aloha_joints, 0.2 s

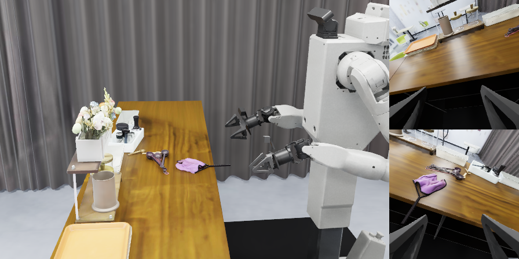R joints 29 -15 1 132 5 -36 0, 449 -242 137, 93 0 -37, 12 -95 29, 89. L joints -29 15 0 -134 -5 36 1, 449 249 160, 94 0 -35, -11 -95 -30, 90. Torso joints -65. Base. Camera 867 1796 902, -11 -93 -34, -99 12 0
[-0.503, 0.254, 0.004, -2.346, -0.095, 0.632, 0.017, 0.99, 0.505, -0.261, 0.024, 2.311, 0.085, -0.623, -0.005, 0.99, -0.065, 0.000, 0.000, 0.000]

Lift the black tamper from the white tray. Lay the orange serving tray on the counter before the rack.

[-0.503, 0.254, 0.004, -2.346, -0.095, 0.632, 0.017, 0.99, 0.505, -0.261, 0.024, 2.311, 0.085, -0.623, -0.005, 0.99, -0.065, 0.010, -0.001, 0.004]
